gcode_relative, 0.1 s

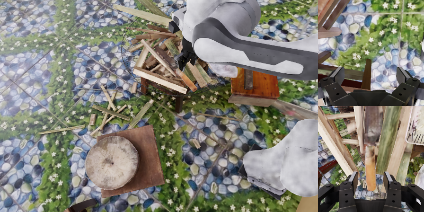R 490 -325 396, 2 4 -100, -32 -95 -5, 42. L 322 274 317, -2 2 -100, -100 2 2, 85. Camera 321 63 987, 24 -30 -92, -80 -60 -2

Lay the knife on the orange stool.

T1 G91 G1 X1.7 Y-0.7 Z-9.3 A0.5 B0.0 C0.1 S42.3
